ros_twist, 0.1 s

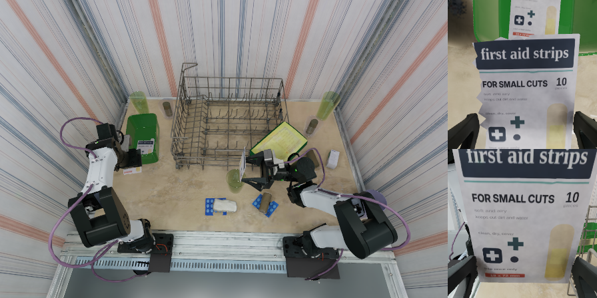R 198 -49 252, 0 99 11, 100 0 -2, 74. L 283 394 129, 34 4 -94, 20 -98 3, 74. Camera -165 10 952, 54 1 -84, 2 -100 0

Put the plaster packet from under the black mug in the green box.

right_twist: {linear: {x: 0.000, y: 0.000, z: 0.000}, angular: {x: 0.00, y: 0.00, z: 0.00}}
right_gripper: {position: 0.069}
left_twist: {linear: {x: 0.144, y: 0.005, z: 0.049}, angular: {x: -0.06, y: 0.30, z: -0.04}}
left_gripper: {position: 0.070}
